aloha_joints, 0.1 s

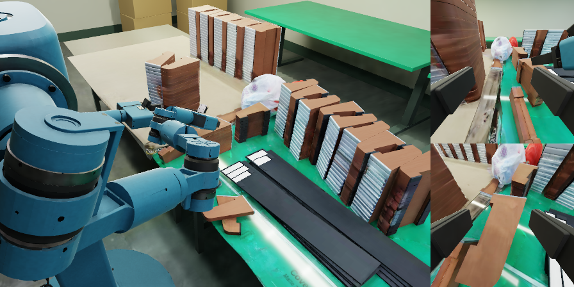R joints 154 -112 -18 56 10 -55 -89, 573 161 160, 76 36 -54, 43 -90 1, 72. L joints -68 -79 145 -121 82 58 -71, 445 285 186, 98 3 -21, 3 -100 1, 72. Camera 5 -720 801, 46 67 -58, 83 -56 0
[-1.180, -1.387, 2.530, -2.111, 1.432, 1.012, -1.244, 1.00, 2.684, -1.949, -0.312, 0.985, 0.182, -0.958, -1.561, 1.00]

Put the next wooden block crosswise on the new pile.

[-1.180, -1.387, 2.530, -2.111, 1.432, 1.012, -1.244, 1.00, 2.659, -1.962, -0.290, 0.937, 0.194, -0.926, -1.607, 1.00]
